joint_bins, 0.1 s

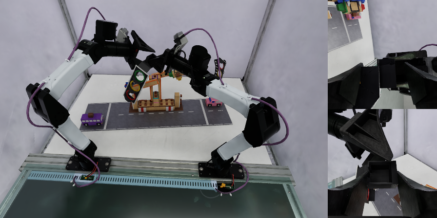R joints 39 68 62 21 -22 15, 267 5 415, 46 86 23, 89 -43 -16, 48. L joints -30 79 96 -38 23 -62, 290 33 412, 56 -77 -32, -9 -44 89, 74. Camera -459 -83 819, 72 5 -69, 6 -100 -1

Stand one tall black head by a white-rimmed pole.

128 128 128 128 127 128 11 130 130 130 129 129 129 216
